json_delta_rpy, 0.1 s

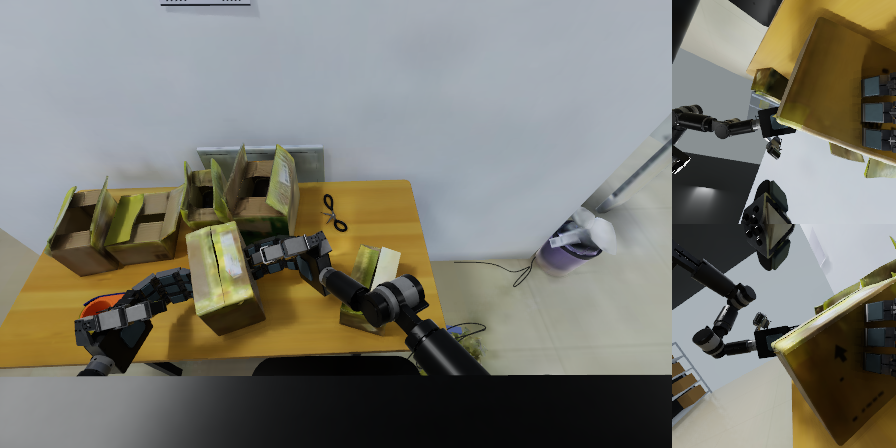R 392 182 221, -48 85 22, -20 -35 92, 114, tips -110 -42 144, -161 -172 122, -135 -192 119, -109 -212 116. L 311 352 201, 6 -97 22, 54 -15 -83, 114, tips -110 43 144, -158 170 122, -131 189 119, -106 210 116. Base. Head 0 54. Camera 42 2 860, 58 0 -81, 0 -100 0

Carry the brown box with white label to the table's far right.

{"right": {"position": {"x": -0.3, "y": 0.4, "z": 1.3}, "rotation": {"roll": 0.0, "pitch": -0.1, "yaw": 0.1}}, "left": {"position": {"x": -0.1, "y": 0.1, "z": 1.3}, "rotation": {"roll": -0.2, "pitch": -0.1, "yaw": 0.0}}}
